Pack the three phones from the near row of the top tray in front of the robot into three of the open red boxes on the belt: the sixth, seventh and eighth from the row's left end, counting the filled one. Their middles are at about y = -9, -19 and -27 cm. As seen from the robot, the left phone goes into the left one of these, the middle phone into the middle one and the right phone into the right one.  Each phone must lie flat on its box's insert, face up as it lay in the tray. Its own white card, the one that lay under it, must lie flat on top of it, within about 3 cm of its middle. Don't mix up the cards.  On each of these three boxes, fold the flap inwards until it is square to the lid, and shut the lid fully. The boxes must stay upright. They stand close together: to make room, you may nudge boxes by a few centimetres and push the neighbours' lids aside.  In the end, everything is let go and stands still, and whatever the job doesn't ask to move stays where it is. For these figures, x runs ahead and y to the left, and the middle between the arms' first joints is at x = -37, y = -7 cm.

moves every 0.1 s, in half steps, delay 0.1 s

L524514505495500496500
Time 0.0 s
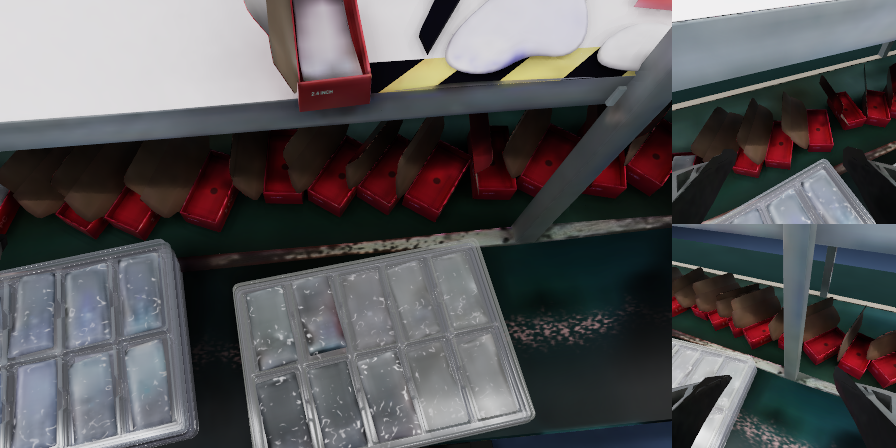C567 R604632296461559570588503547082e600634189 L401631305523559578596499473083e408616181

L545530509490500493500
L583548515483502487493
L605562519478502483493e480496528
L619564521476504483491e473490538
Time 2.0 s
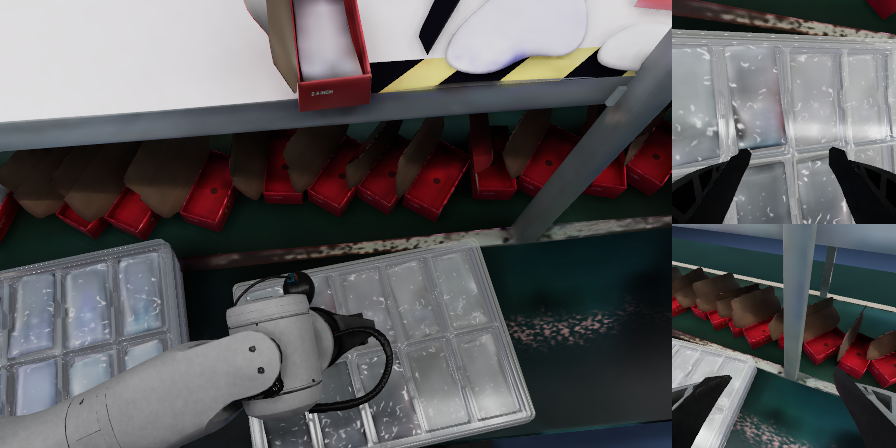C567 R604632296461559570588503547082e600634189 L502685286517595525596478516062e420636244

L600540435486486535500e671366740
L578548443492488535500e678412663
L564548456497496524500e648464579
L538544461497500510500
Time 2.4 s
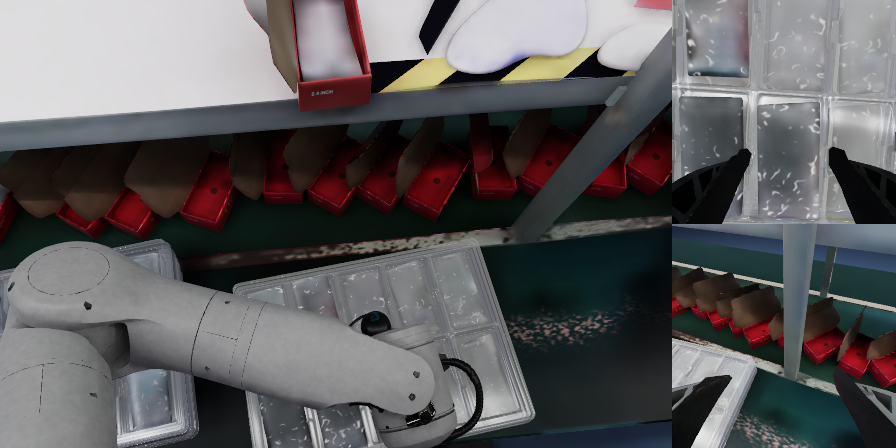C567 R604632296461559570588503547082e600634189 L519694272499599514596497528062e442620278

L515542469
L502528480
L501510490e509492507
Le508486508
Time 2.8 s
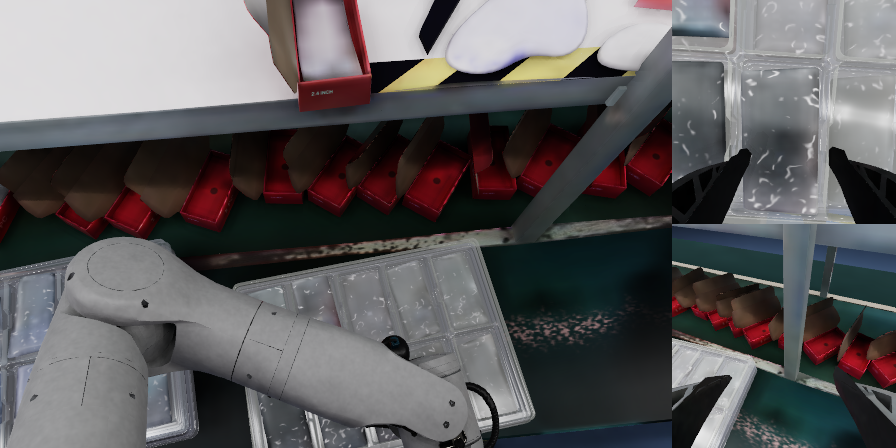C567 R604632296461559570588503547082e600634189 L522701267496599513596500528062e451622280

L501498504
hold
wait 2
L498504499500500500491
L494508498500500500491
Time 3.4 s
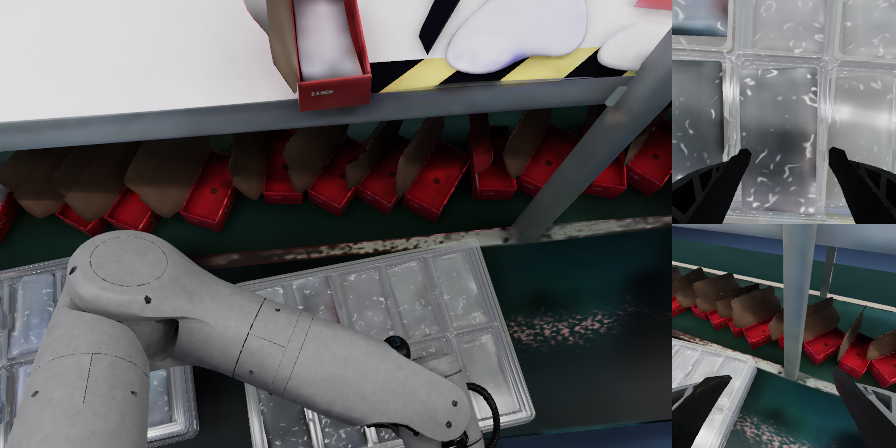C567 R604632296461559570588503547082e600634189 L523700267496599513596500528061e451620281

L492508500500500500494e505476512
L492508500e510468517
L494502507
L498504501
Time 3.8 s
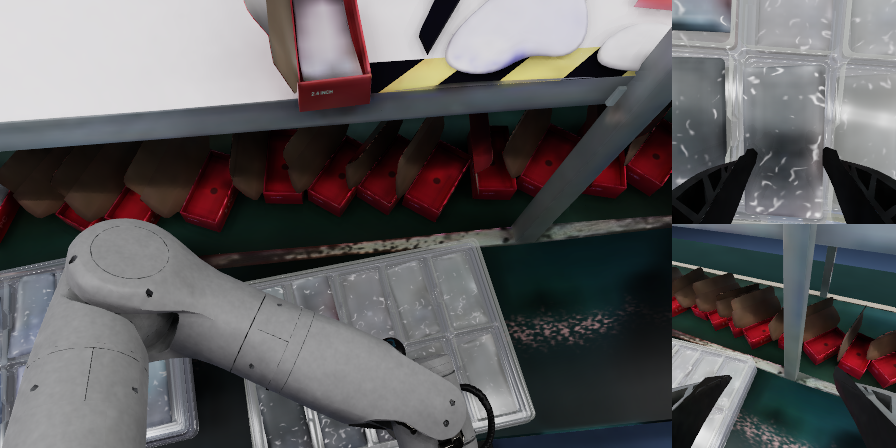C567 R604632296461559570588503547082e600634189 L521702267496599513596500528053e452616283

L500508500e514480510
L500510500e517476513
L498508506
L497510503
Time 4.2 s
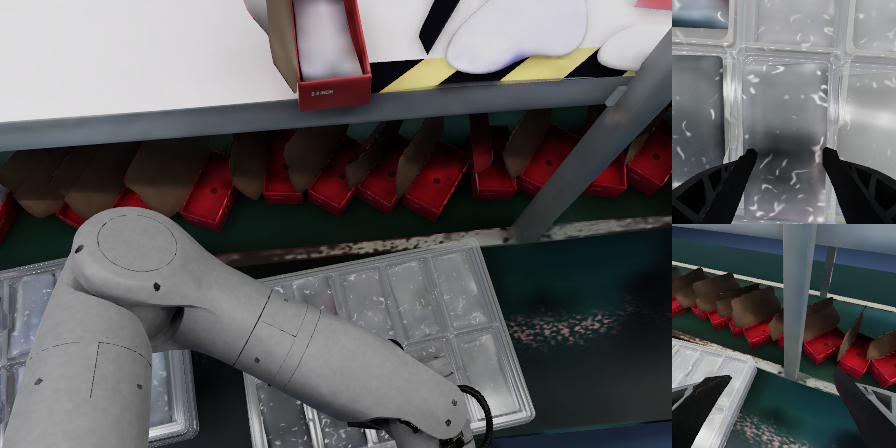C567 R604632296461559570588503547082e600634189 L521704267496599513596500528053e454614284

L498510499
L500510500e511492505
L500512500e513490506
L499508504
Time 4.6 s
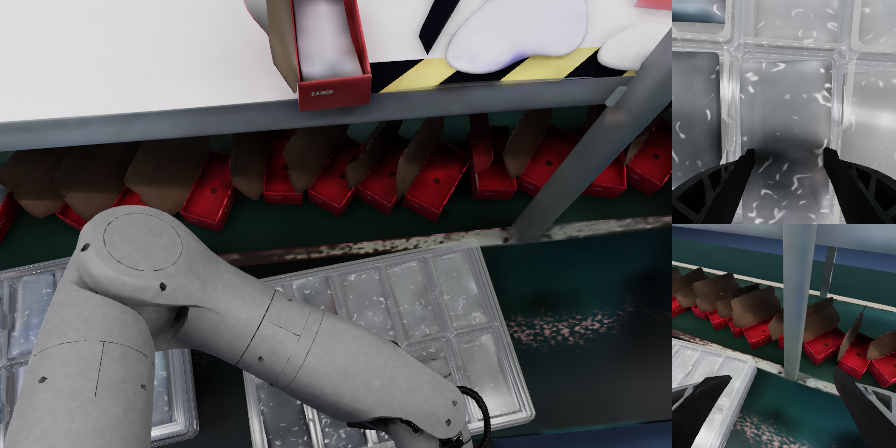C567 R604632296461559570588503547082e600634189 L521706267497599513596500528053e455613285

L498508501
L500506500
L501508498
L501508498
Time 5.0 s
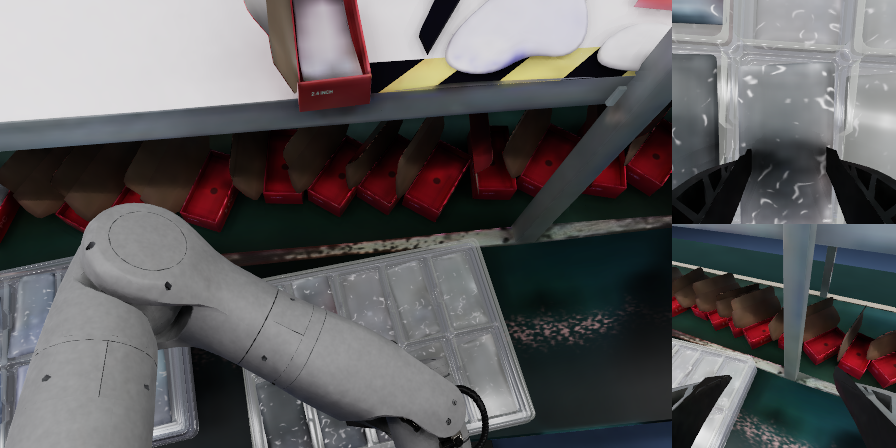C567 R604632296461559570588503547082e600634189 L521707267496599513596500528053e455613285

L501508498
L500508500
L500500500
hold
L500498500
L500496500
hold
L500496500500500500460
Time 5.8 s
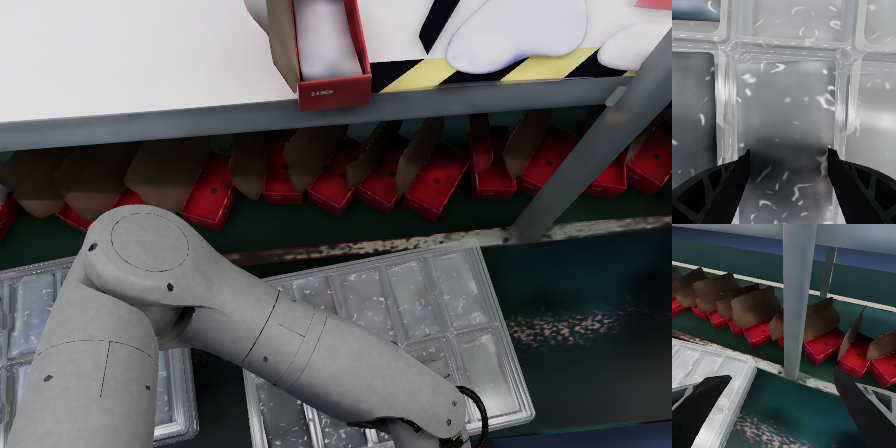C567 R604632296461559570588503547082e600634189 L521708267496599513596500528053e456613285

L498494499500500500460
L500494500500500500460
L499496502500500500460
L499498502500500500460
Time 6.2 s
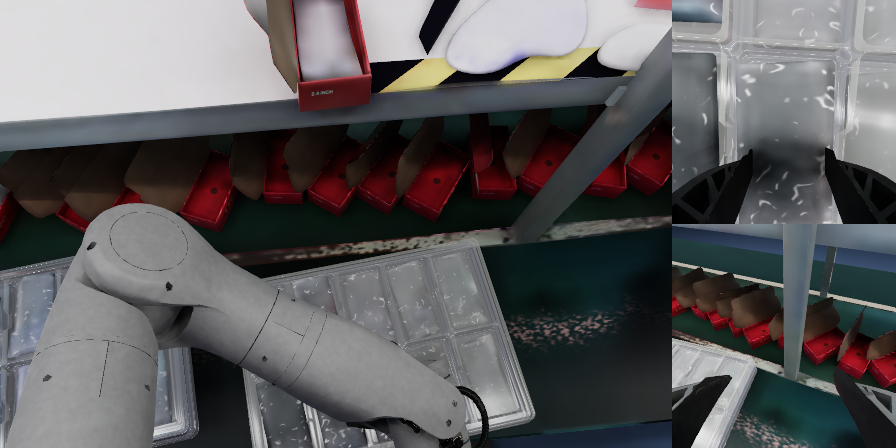C567 R604632296461559570588503547082e600634189 L521707267496599513596500528050e455612285

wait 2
L501474502
L502450507
L505434518
L506432524502502499490
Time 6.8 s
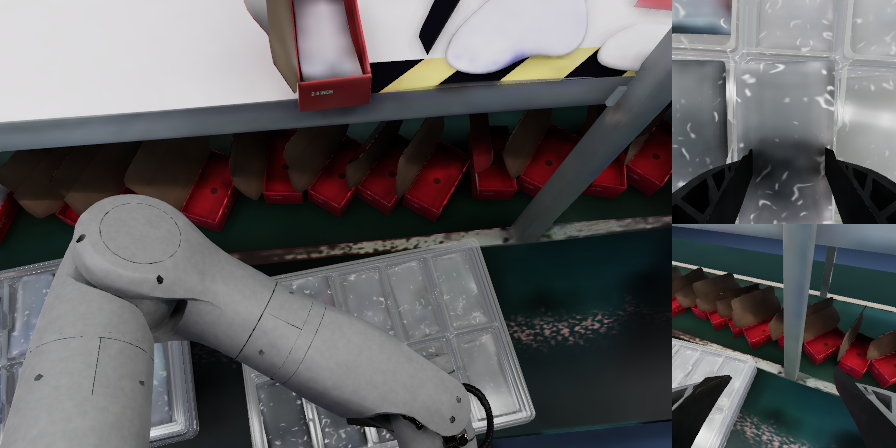C567 R604632296461559570588503547082e600634189 L521701268496599513596501528050e455609286

L518446555511516497490
L524464584516526496490
L530478613521534498490
L534486628525538499490e508454508
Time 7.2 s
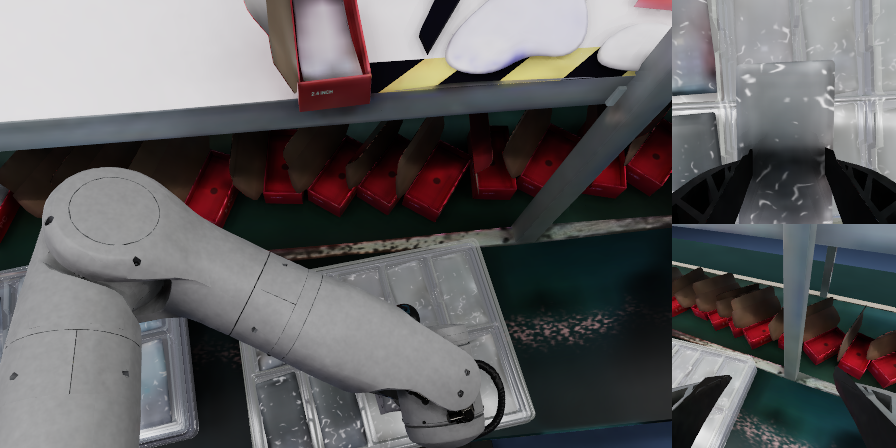C567 R604632296461559570588503547082e600634189 L525691280500598520599497513050e454601288

L533494632526538497490
L531496632526538497490
L529502633525538499490
L531504632523540498490
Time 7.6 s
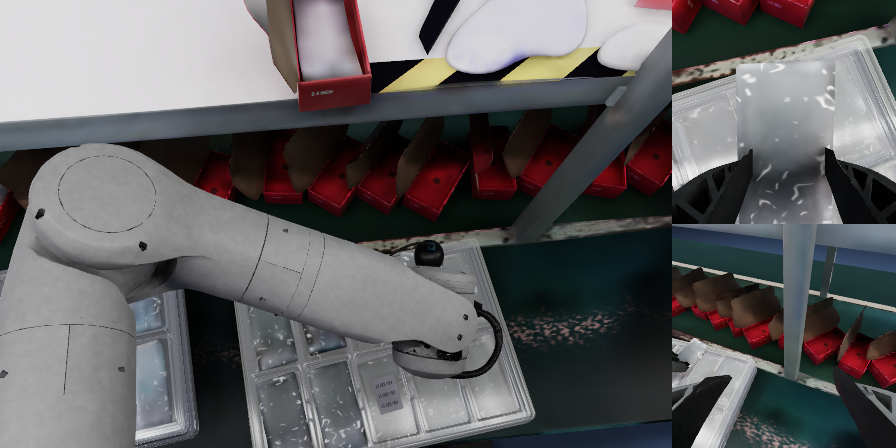C567 R604632296461559570588503547082e600634189 L533690306511593535598495483050e455595289

L529508631523540498490e501512498
L528508630525538499490e501524498
L521512595517526499490
L514510566511518499490
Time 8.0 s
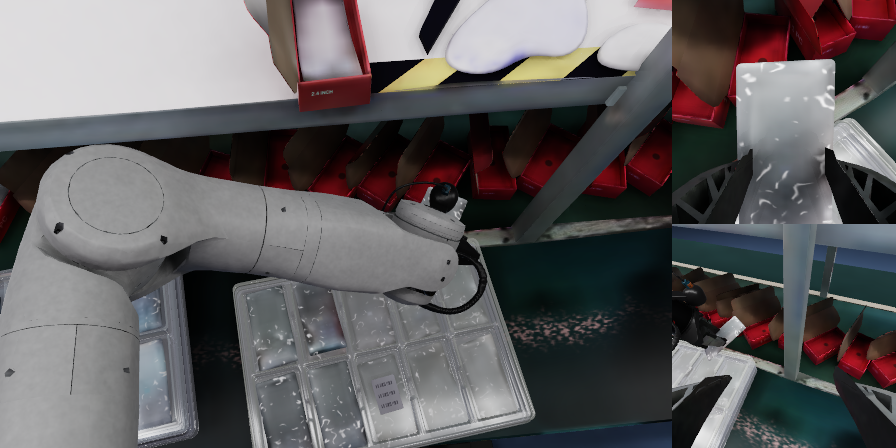C567 R604632296461559570588503547082e600634189 L540691332525586546589498455050e456595289

L508506529504510499490
L499504510
hold
hold
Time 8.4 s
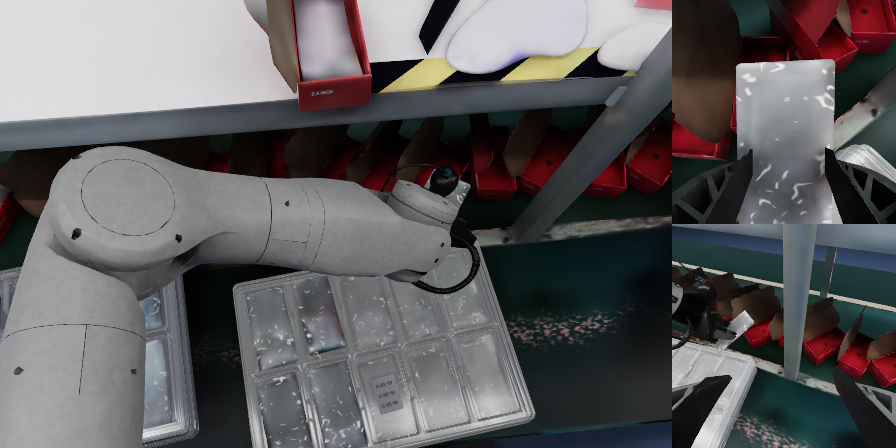C567 R604632296461559570588503547082e600634189 L541692338528584547586500449050e458596289

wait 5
L507506527
L514510554502502501490
L520514583
L525518596500502500490
L521524589e564546487
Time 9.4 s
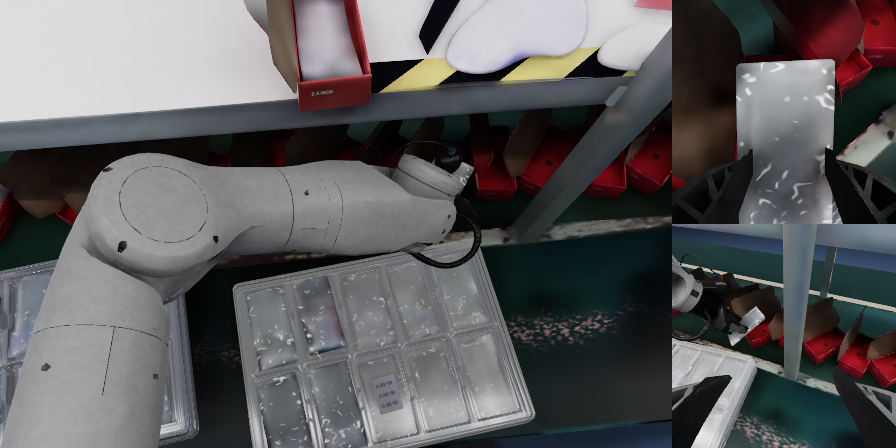C567 R604632296461559570588503547082e600634189 L544695350529584546585500448050e464599289

L518530576502500501490e566554479
L515546535
L509550511
L504546499499500502507
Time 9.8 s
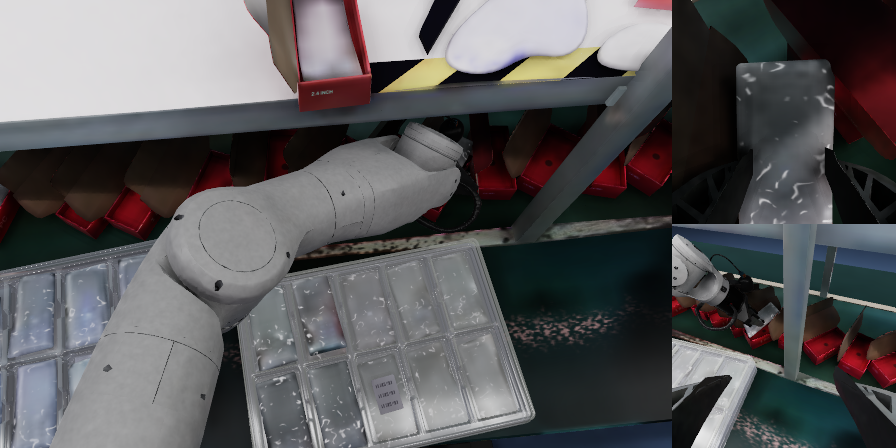C567 R604632296461559570588503547082e600634189 L547701363529584547585500447050e476607286

L504534501
L501520482
L492508469
L486500467e445502511
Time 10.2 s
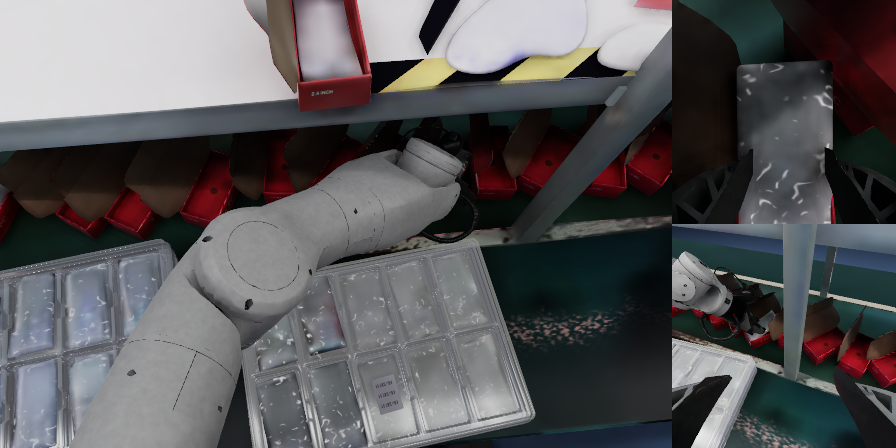C567 R604632296461559570588503547082e600634189 L547707361528584547585502447050e478612284

L486498469e448504508
L491500479
L496500491
L497496510
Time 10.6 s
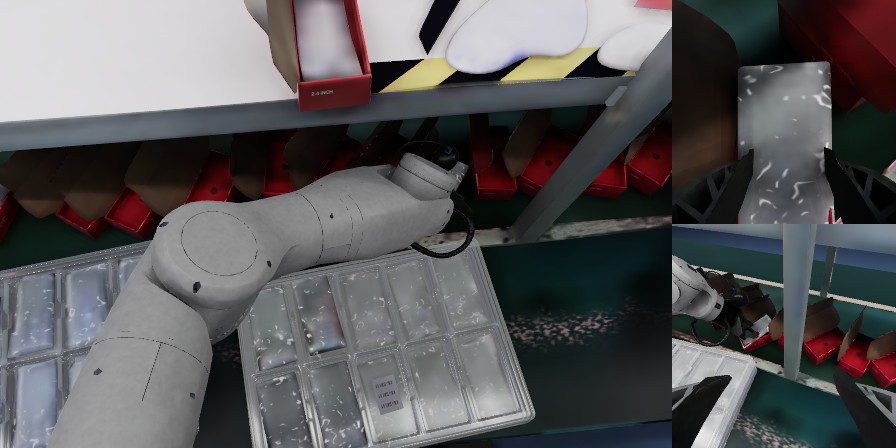C567 R604632296461559570588503547082e600634189 L545707356528584547585501447050e471612285

L496496522
L496496515
L499500502
L501502496501500498514
